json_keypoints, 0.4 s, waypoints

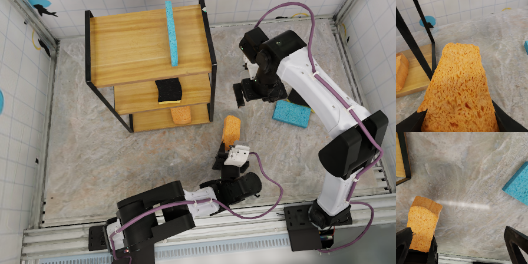R 343 -134 163, -4 5 -100, 11 -99 -5, 95. L 249 -58 77, 95 -16 -27, -21 -97 -16, 44. Camera 28 58 873, 32 -2 -95, -9 -100 -1
{"right": {"points": [347.2, -139.6, 283.2, 336.5, -76.9, 166.4, 348.7, -190.7, 160.5]}, "left": {"points": [134.9, -38.6, 109.0, 242.2, -88.5, 71.6, 255.4, -26.9, 81.5]}}

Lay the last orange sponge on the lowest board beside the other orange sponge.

{"right": {"points": [361.7, -162.8, 263.0, 333.3, -116.8, 141.5, 375.2, -223.4, 145.4]}, "left": {"points": [110.3, 23.5, 128.0, 219.7, -20.6, 93.7, 229.5, 30.4, 99.4]}}
